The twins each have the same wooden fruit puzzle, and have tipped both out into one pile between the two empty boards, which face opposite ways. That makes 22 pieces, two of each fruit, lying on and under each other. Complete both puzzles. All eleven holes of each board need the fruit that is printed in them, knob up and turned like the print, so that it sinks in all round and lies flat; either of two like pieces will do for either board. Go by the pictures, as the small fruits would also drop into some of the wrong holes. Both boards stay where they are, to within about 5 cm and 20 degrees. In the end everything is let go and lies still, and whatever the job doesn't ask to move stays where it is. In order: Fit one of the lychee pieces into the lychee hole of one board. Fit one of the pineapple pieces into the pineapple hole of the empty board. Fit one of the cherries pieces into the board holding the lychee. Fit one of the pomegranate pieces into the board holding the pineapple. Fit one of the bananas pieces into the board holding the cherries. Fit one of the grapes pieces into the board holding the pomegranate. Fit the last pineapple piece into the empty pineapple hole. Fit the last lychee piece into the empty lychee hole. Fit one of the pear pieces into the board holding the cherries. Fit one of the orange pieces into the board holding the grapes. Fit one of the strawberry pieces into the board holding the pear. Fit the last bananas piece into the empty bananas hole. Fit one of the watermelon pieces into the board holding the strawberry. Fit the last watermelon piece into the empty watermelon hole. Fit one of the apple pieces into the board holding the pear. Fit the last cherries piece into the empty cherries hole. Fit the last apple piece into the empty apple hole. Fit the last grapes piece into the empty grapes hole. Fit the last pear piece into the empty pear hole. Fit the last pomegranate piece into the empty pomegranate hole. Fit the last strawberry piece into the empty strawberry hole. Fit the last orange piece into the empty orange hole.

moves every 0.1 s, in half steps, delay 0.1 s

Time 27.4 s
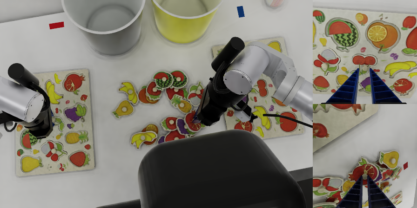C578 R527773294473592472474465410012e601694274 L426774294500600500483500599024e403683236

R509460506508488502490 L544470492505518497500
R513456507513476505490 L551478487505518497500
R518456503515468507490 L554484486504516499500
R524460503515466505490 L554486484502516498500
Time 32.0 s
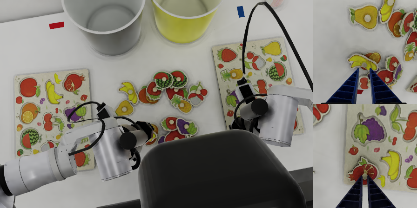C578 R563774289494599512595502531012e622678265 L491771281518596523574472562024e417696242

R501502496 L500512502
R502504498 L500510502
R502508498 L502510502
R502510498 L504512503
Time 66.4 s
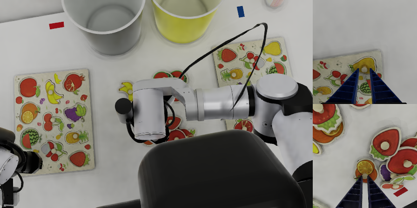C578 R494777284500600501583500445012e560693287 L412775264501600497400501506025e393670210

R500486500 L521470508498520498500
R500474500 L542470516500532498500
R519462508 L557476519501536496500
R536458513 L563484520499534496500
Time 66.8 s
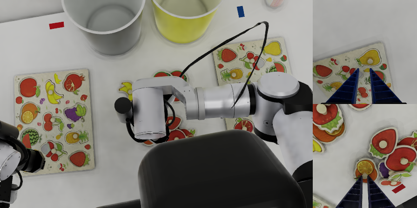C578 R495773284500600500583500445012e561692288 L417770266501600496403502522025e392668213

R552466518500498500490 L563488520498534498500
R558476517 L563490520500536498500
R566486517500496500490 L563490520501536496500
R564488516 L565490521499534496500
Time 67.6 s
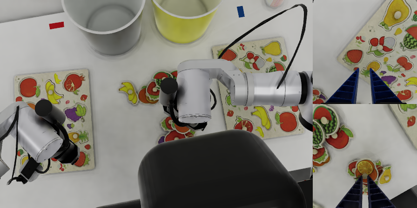C578 R519766292500600501585500448012e585685290 L443767274503600494426506567025e399680227

R562496516 L561494520499534496500
R564496516500498502490 L559496520498534498500
R564498516500496502490 L559496520500534498500
R566500517e551486477 L561496522501534496500
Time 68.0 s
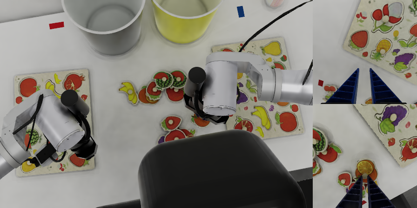C578 R533765296500600501586500450012e597681288 L456765278504600493446508584025e405685237

R564500516500498500490e548488475 L559496520501534496500
R564500516 L559498520498534498500
R564500516500498500490 L559498520498534498500
R566502519500496500490 L559498520501532496500
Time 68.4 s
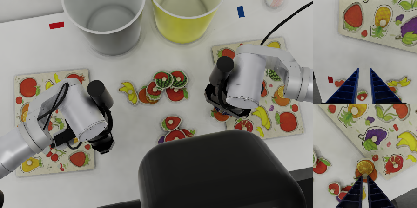C578 R546765300500600501587501451012e607677283 L469765282505600492470509595025e412688246

R566504519 L560500518501532496500
R568504519500500498490 L560500518499534496500
R568504519498498498490 L559500520499534496500
R566504519 L559500521500532498500
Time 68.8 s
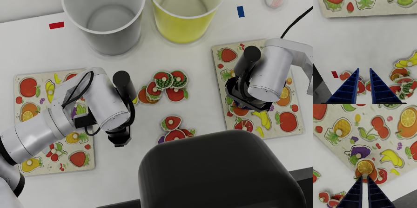C578 R560766304500600500589500454012e615671279 L482765286506599491495509599025e422689255

R568506519500500500490 L559502520500534498500
R568508519 L560502518501534496500
R566510519500498498490e521492477 L554504516501532496500
R562510518e518496479 L548504515501532496500
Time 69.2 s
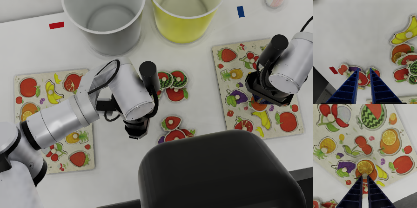C578 R573767308500600500590500455012e620667275 L494765290506599490521508597025e433689263

R553508512500498500490 L538506513499532496500
R546508513 L535506511499532496500
R537508509 L527506509501532496500
R531508508500498500490 L523506506501534494500
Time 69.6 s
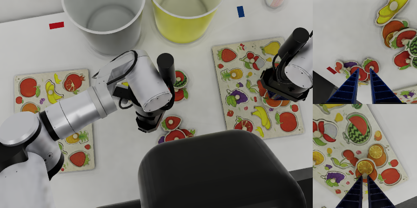C578 R583769310500600500590500457012e622666272 L503766293507599489545507589025e441688267

R525508507 L517506505501532494500
R521508506 L517506505501532496500
R518508503500498500490 L514504503501532496500
R516506503 L512504502501532494500
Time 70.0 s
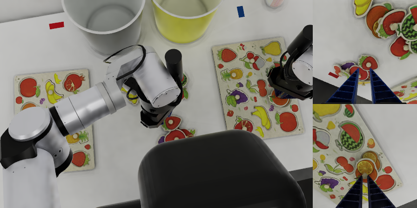C578 R588770312500600500591500459012e623666271 L507767294508599488566504575025e446687269

R512506502500498498490 L508506502501532494500
R510506502500496498490 L508506502501532496500
R508508502 L508506502501534496500
R506510499 L508506502501534494500
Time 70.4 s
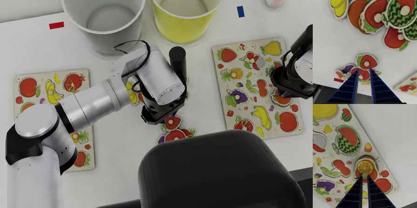C578 R590771313501600501592500461012e623666271 L508769294509599487583500556025e448687270

R504512499 L504508501501522496500
R503512496 L502510498500510498500
R501508496 L502506498
R501504496
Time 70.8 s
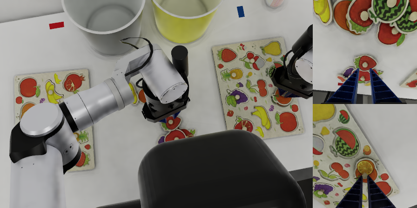C578 R591773313500600501592500461012e623667271 L509770294509599486590498544025e450686271

R501504496
R501504496
hold
hold
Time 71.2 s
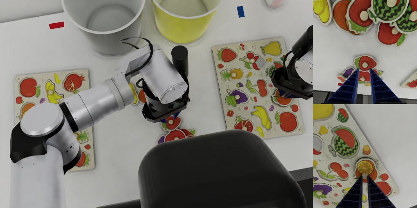C578 R591774313500600501592500461012e623667271 L509770294509599486590498544025e450687270

hold
L500504498
R498502498 L503510496
R498504498 L503512496
R498504498 L502512498
R498502498500498502490 L502512498
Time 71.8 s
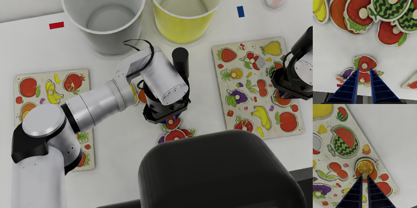C578 R591774312500600501592500461012e623667271 L510772294509599486590498544025e451687270

R500504500 L500512498
R502506500 L501512496
R500508500 L501512496
R500504500 L500508498
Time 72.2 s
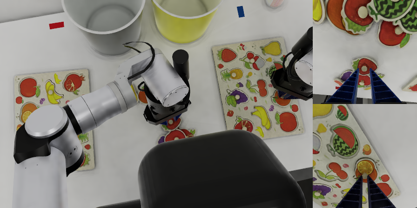C578 R591775312500600500592501462012e622668271 L511774293509599486590498544025e452688270

Le497492506
Le497490506
L495498503
hold
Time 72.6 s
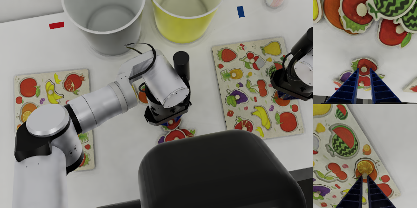C578 R591776312500600500592500462012e622668271 L511775293509599486590498543025e452688270

hold
hold
R500500500502500500515 L500500500500500500475
R500500500502500500515 L500500500500500500475
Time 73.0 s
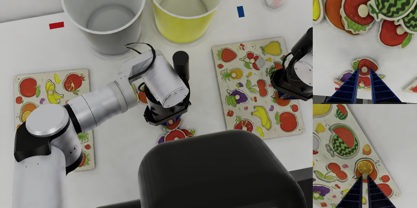C578 R591776312500600501592501462012e622668271 L510775293509599486590498544018e452688270

R500500498500502500511 L500500500500500500489
L500500500500500500489
L500500500500500500489
hold
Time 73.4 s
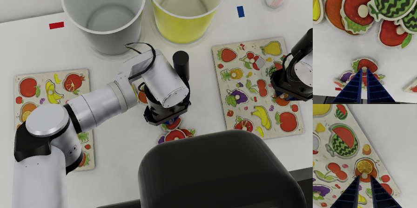C578 R591776312500600501592501461025e623668271 L510775293509599486590498543011e452687270

hold
R500486502
R500474502500504500500
R473470503500510502500 L500486502
R449472502499514504500 L497474504
R432480503501514504500 L487462502500488502490
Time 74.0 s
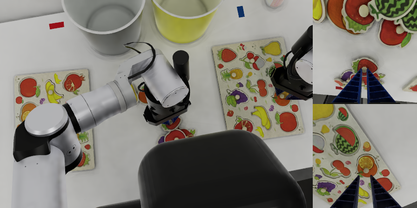C578 R588771312499600500590501456025e623666271 L510773293509599486590498544011e451687270

R428486503499514504500 L478458498497474504490
R426488502499514504500 L467464492497468506490
R428490505499514504500 L460474486497466506490
R428492505499514504500 L455484479497464506490
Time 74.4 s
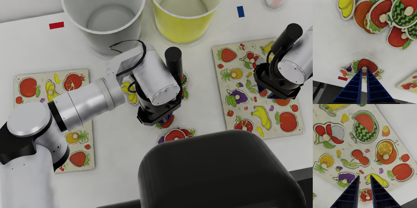C578 R574768313497600500583502445025e619669275 L505766292508599486579502561011e444685270

R428492505499514504500 L455488479497464506490
R428492503499514504500 L455492479497466506490
R428494503499514504500 L455494481497464506490
R428494503499514504500e467534514 L453496479497464506490
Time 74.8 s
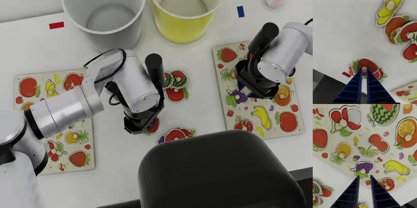C578 R560767313495600500576504435025e614674279 L495764288508599486559507580011e433685266

R431496501499514504500e465534514 L453496479497464506490
R428496503499516504500 L454498477497464507490
R430496503500516502500 L453500479497464507490
R431496501497514504500 L453502479497464506490
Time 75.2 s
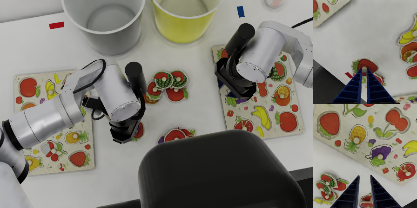C578 R545766314492600500568505427025e606680282 L485763284507599485534511593011e424685261

R433498501497514504500 L451502478499464506490
R432498503498516502500 L454504477499464506490
R433500501498514502500 L455504477497462506490
R433500501497514504500 L453506479497462506490
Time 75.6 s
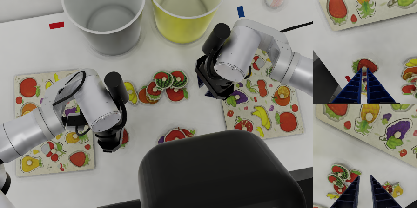C578 R531765314490599499558505419025e597684286 L475764280506599485507514599011e415684253

R433500501498516502500 L455506481498464508490
R432500503498516502500e446524506 L453506479498464508490
R430500503499514504500e444524504 L454506477499464506490
R432500503497516504500 L453508479499462506490e474504454
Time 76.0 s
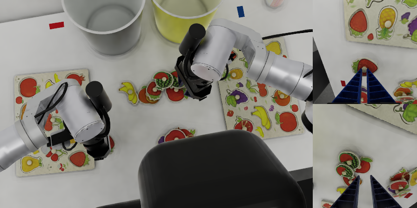C578 R517765315488599499549505413025e586688288 L465765275505599485478515596011e409683246

R431500501497516504500 L457510480497462506490e480506457
R430502503498516502500 L463510481497462506490
R432504503498516502500 L466510485498464508490
R435504502497516504500 L472510486498464508490
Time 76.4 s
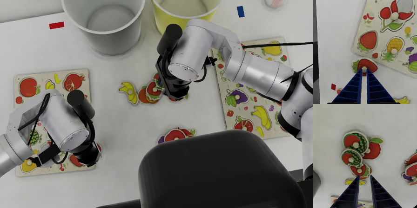C578 R503766315486599499537504407025e575690289 L456767272504599485451515586011e404683238

R438506502497516504500 L474510489499462506490
R447506502498516502500 L478508490499462506490
R455506502498516502500 L481508492498464508490
R465506501497514504500 L485508493499464506490
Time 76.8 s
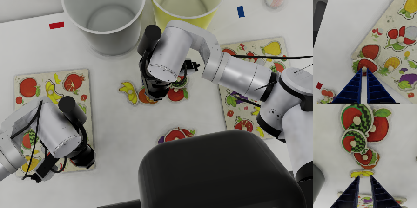C578 R491767315484599499526503403025e565691289 L451769269503599485428513569011e402683233

R469506502497514504500 L487508493499464506490
R475504503497516504500 L489508494498464508490
R477504502497516504500 L491506496498464508490
R482506501495516503500 L494506497499462506490e507520483
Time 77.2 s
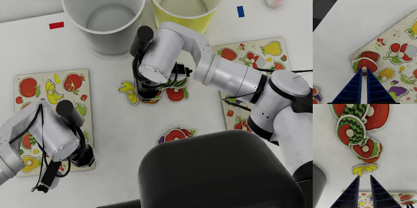C578 R485768316481598499515501401025e561692288 L448770268502599485412509546011e402684230

R484506499495516503500 L494506497499462506490e508522481
R488506500496516501500 L497506495499464506490
R488506498496516501500 L494506499500464508490
R490506498497516504500 L496508497499466506490
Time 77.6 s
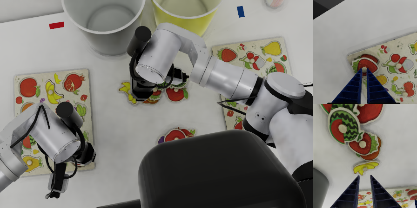C578 R483769316480598498503498400025e559693287 L447771268501599485402504520011e403688228

R492508500497516504500 L498508498499468506490
R492508498497510504500e501496504 L496510499499480504490
R492510498498506502500e499492506 L498510500
R502508502 L496508499
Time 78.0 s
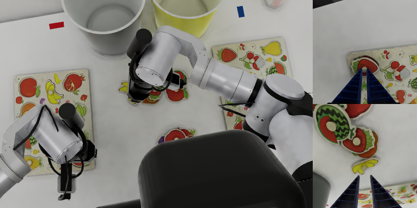C578 R481770316477597498493496400025e559693287 L447773267501599485400501502011e404690227

hold
hold
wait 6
R498504500
R498510498502500500500 L500502500
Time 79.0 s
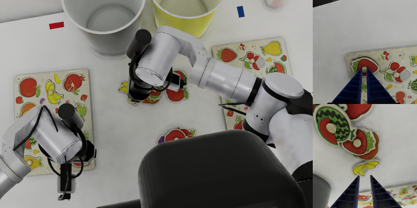C578 R481771316477597498492496400025e558693287 L446774267501599484400501502011e404690227

R498512498504500499500 L500504500
R499514496 L500504498
R496510497 L500504498
R502514498 L500506498
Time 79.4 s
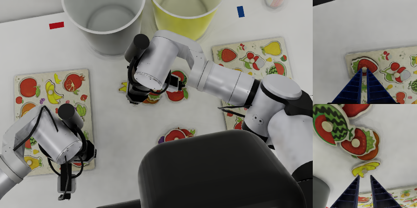C578 R480773315478597500492498400025e558693286 L446774267501599485400501501011e404690226

R502514498e501494506 L500506498
R502516498e501492506 L500508498
R507508505 L500506498
R506504503
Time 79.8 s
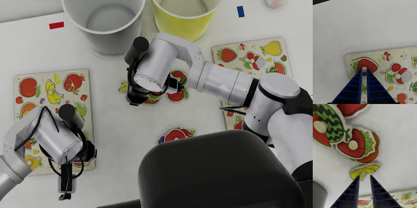C578 R480776315477597499492498400025e557693287 L446775267501599485400501501011e405691226

hold
hold
hold
R502500500502500498476 L500500500500502500514
R502500500502500498476 L500500500500502500514
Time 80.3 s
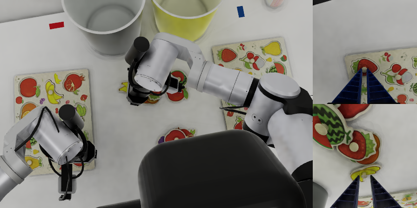C578 R480776315478598500492498400019e557693287 L446776267501599485400501502012e405691226

R502500500500498500488 L500500500500500500511
R502500500500500500490
R502500502500502500489
R500500502500500500490
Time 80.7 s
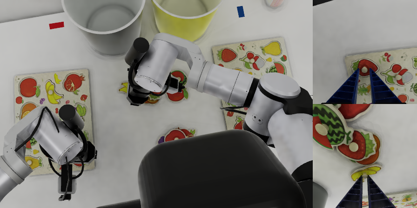C578 R480776315478598500492498400012e558693287 L447776267501599484400501502024e405691226

hold
L500488502500502500500
L500478502500504498500
R498486500 L511472516501512496500
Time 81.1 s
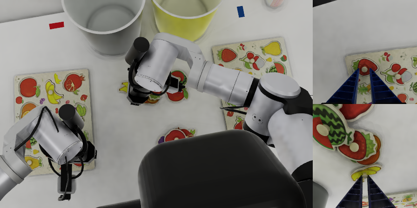C578 R480776315478598500492498400012e558693287 L447774267501599484400502503024e405690227

R498472500 L521470526503520494500
R517458497 L534476537503522493500
R538452495 L540482538503522493500
R555464490 L541486542503522493500
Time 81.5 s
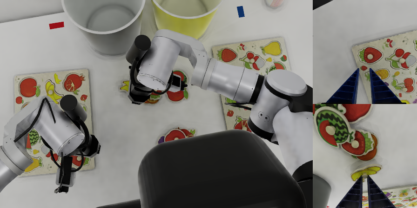C578 R483770315478598500492498400012e562691288 L451769273504599486401506516024e406689232

R560474485502500502490 L539488540503522493500
R567486482 L541490542503522493500
R566488484 L541492540503522493500
R568490485500502502490 L541494540503522494500
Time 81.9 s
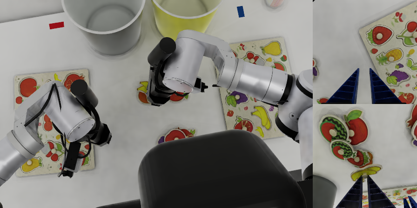C578 R496765313478597501492499400012e577691288 L460767281507599488406511532024e410691240

R568492485 L541494540503522494500
R569496483 L541494542503522493500
R566496484 L539494542505522493500
R568498485 L541496542505522495500
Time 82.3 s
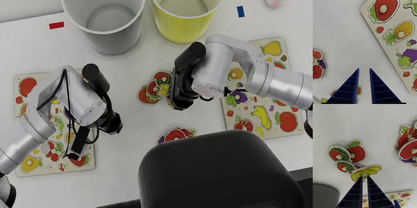C578 R510764310477597501491499400012e591690284 L468765290510599490413514547024e416691248

R566498484499500504490 L543496541505522495500e529492540
R568500485 L543496541505522495500
R570500485 L539496542505522495500
R568502485500502500490e555488458 L541498540503520493500
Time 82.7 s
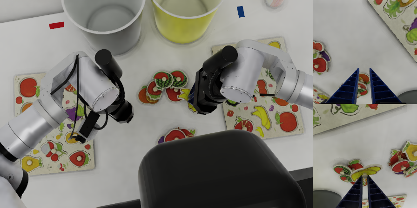C578 R525764307476597501491498400012e604686278 L477765299512599492423515562024e422690255

R568502487e553488455 L539498542503520494500
R568504485 L541498542505522495500
R568504487500502502490 L543500543507522495500
R568504485 L541502540505520495500
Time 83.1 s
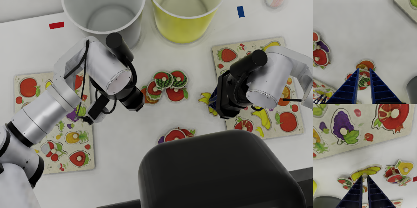C578 R539765304476597501490498401012e615682270 L486764308516599493434515574024e430689262

R572506485 L541502540505520495500
R570506485502502502490 L538502538505520495500
R570508485 L534502533505522495500
R568510485 L529504530507520495500
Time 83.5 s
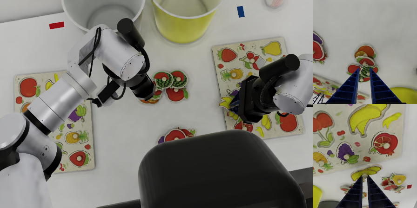C578 R553766301474597502489499401012e624675263 L494764316519598495448515584024e439687267

R566512486 L525506527507520495500
R561512489 L523506521507522495500
R554512492500502500490 L519504518507520495500
R542510494e510490478 L516506513507520495500
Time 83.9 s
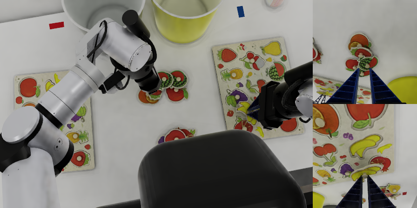C578 R566768299474596502489499401012e629668257 L500765321522598497462511592024e445686270

R536510493500504502490e508494479 L514506511507522495500
R527508495 L513506509507522497500
R527510497 L511506508507520497500
R518508499 L509506508507520495500
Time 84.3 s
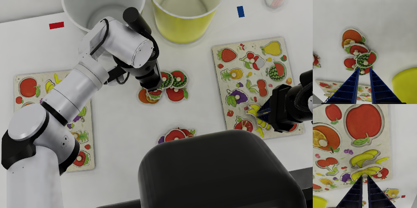C578 R572770297472596502488499401012e631666254 L502766324524597499478507597024e447686270

R517508497 L507506505507520495500
R515506499 L507504503507520495500
R513508498500502502490 L507506503507522495500
R510508500 L506508503509522496500
